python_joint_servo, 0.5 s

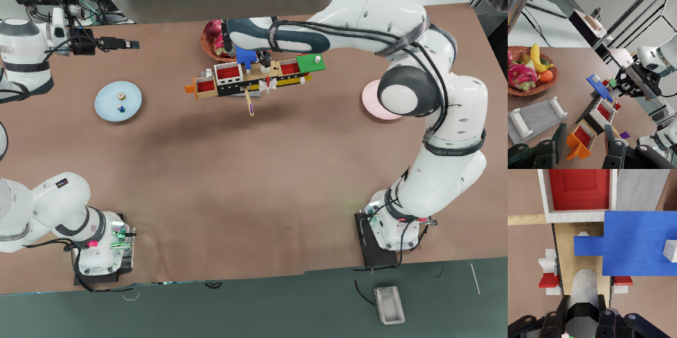R joints 31 28 19 -78 -21 92 -42, 490 -108 292, 2 -31 -95, 100 10 -1, 31. L joints 35 -10 -33 -134 -82 106 78, 508 308 376, 16 -92 -35, -61 -37 70, 42. Camera -203 -15 1121, 34 -2 -94, -8 -100 -1
right.servo_j([0.547, 0.489, 0.327, -1.363, -0.373, 1.599, -0.737])
right.gripper.move(0.031)
left.servo_j([0.605, -0.170, -0.575, -2.341, -1.427, 1.842, 1.358])
left.gripper.move(0.042)

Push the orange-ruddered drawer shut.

right.gripper.move(0.000)
left.servo_j([0.489, -0.015, -0.526, -2.399, -1.497, 1.883, 1.875])
